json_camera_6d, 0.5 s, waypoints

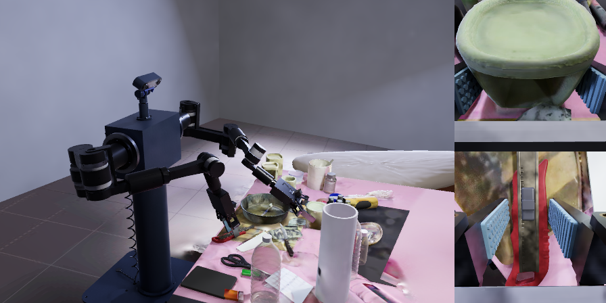R 20 312 1639, 28 81 51, 58 28 -77, 39. L 360 262 1714, 79 60 -11, -37 32 -87, 69. Base. Camera 880, 0 -94 -34
{"right": {"position": [0.020, 0.312, 1.639], "rotation": [0.762, -0.513, 0.395, 0.582, 0.276, -0.765], "gripper": 0.039}, "left": {"position": [0.360, 0.262, 1.714], "rotation": [0.490, -0.731, -0.475, -0.368, 0.320, -0.873], "gripper": 0.069}, "base": [0.000, 0.000, 0.000]}

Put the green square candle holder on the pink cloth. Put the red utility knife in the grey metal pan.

{"right": {"position": [0.016, 0.298, 1.630], "rotation": [0.764, -0.509, 0.398, 0.582, 0.274, -0.766], "gripper": 0.030}, "left": {"position": [0.350, 0.241, 1.714], "rotation": [0.500, -0.729, -0.468, -0.356, 0.320, -0.878], "gripper": 0.059}, "base": [0.000, 0.000, 0.000]}
